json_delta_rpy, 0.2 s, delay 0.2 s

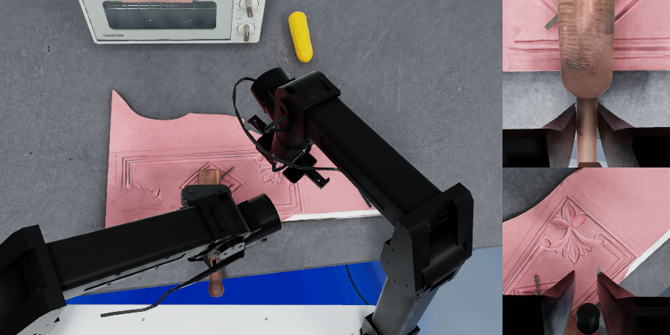R 307 -136 86, -2 -1 -100, -74 -68 2, 23. L 176 -12 34, 14 5 -99, 6 -100 -4, 21. Camera -3 -4 850, 38 -9 -92, -3 -100 9

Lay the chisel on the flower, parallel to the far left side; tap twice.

{"right": {"grip": 0.27}, "left": {"position": {"x": -0.4, "y": -0.1, "z": 29.4}, "rotation": {"roll": -0.2, "pitch": -0.1, "yaw": 0.0}, "grip": 0.00}}
